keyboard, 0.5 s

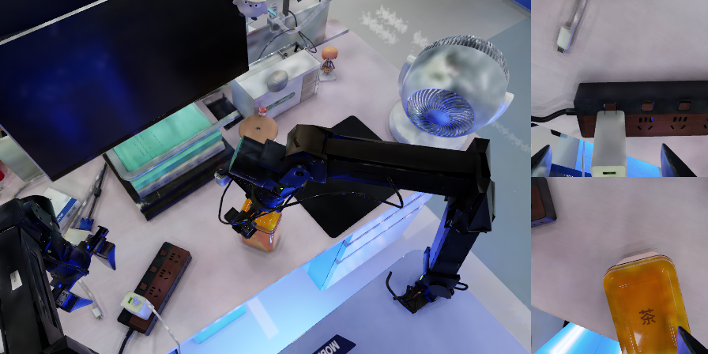R -24 681 334, -33 94 9, 60 13 79, 86. L -319 734 206, 18 98 -7, 40 -1 92, 62. Camera 858, 0 85 52, 100 0 0

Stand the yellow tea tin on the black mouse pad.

R> d28 r3 w9 i6 q11
